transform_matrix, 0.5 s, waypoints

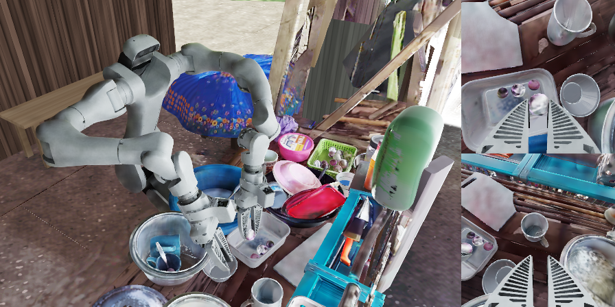R 413 -348 203, 41 8 -91, 31 -95 6, 27. L 374 -139 115, 8 -19 -98, -40 -90 14, 35. Base. Camera 803 -963 1080, -43 70 -56, 85 52 0
right matrix: 0.856 0.313 0.411 0.413 0.310 -0.948 0.076 -0.348 0.413 0.062 -0.909 0.203; gripper: 0.027
left matrix: 0.911 -0.403 0.083 0.374 -0.383 -0.904 -0.191 -0.139 0.152 0.142 -0.978 0.115; gripper: 0.035
base: 0.000 0.000 0.000

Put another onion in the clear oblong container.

right matrix: 0.857 0.312 0.410 0.413 0.310 -0.948 0.075 -0.348 0.412 0.063 -0.909 0.203; gripper: 0.028
left matrix: 0.914 -0.399 0.081 0.373 -0.378 -0.905 -0.197 -0.142 0.151 0.149 -0.977 0.051; gripper: 0.032
